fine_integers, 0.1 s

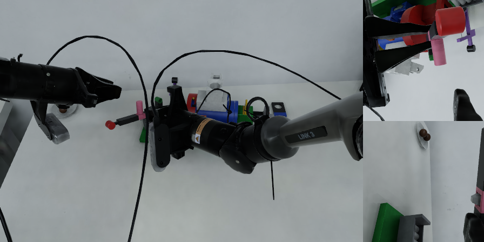R 427 103 117, 63 74 -25, 39 -2 92, 9. L 428 174 184, 46 -69 -56, 77 63 -15, 23. Camera -12 20 547, 69 4 -72, 0 -100 -5
42655,10348,11689,11275,20162,17538,950,42787,17387,18381,8823,20662,-6552,2271

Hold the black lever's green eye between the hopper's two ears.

38012,5239,11329,12835,21335,16900,0,42231,16842,18658,12052,19076,-4237,2376
